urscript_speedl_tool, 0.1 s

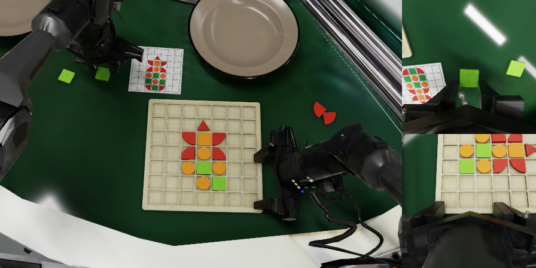R 155 844 240, -51 86 2, 2 0 100, 76. L -145 817 457, 2 100 6, -99 1 15, 24. Camera 865, 5 93 36, 100 -5 0

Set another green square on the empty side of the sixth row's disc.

speedl(in_tool([0.000, 0.000, 0.000, 0.00, 0.00, 0.00]), a=5) # right
rq_move(24) # right
speedl(in_tool([0.007, -0.024, 0.002, 0.00, -0.02, -0.37]), a=5) # left
rq_move(218) # left
